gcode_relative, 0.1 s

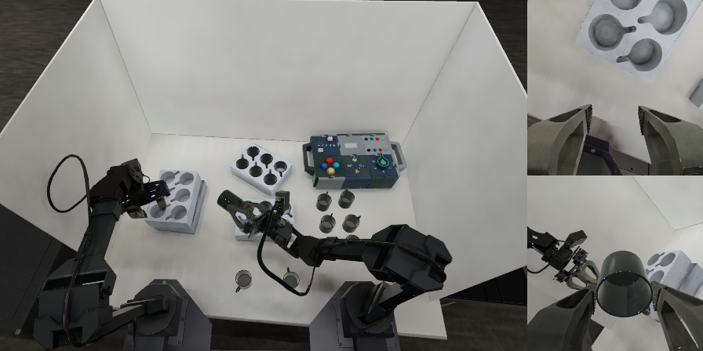R 252 67 291, 59 81 0, 55 -40 -74, 50. L 262 323 242, 1 -1 -100, 39 -92 1, 46. Camera -104 -24 1030, 53 2 -85, 0 -100 -2

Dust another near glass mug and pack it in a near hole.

T1 G91 G1 X-5.1 Y-3.5 Z19.9 A1.6 B-10.0 C-2.2 S36.5
